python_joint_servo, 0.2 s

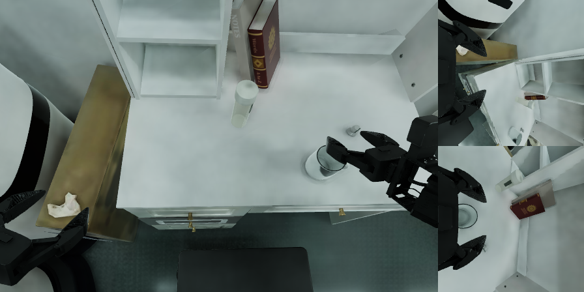R joints 14 -20 0 -146 -42 68 -23, 427 -177 161, 79 16 -59, 18 -98 -4, 92. L joints 33 8 61 -140 1 45 -76, 264 451 201, 75 -29 -59, -36 -93 1, 92. Camera 151 186 719, 40 -7 -91, -3 -100 6
right.servo_j([0.243, -0.341, -0.002, -2.553, -0.734, 1.181, -0.407])
right.gripper.move(0.092)
left.servo_j([0.581, 0.134, 1.058, -2.436, 0.015, 0.789, -1.327])
left.gripper.move(0.092)

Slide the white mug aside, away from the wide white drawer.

right.servo_j([0.224, -0.363, 0.068, -2.536, -0.857, 1.192, -0.575])
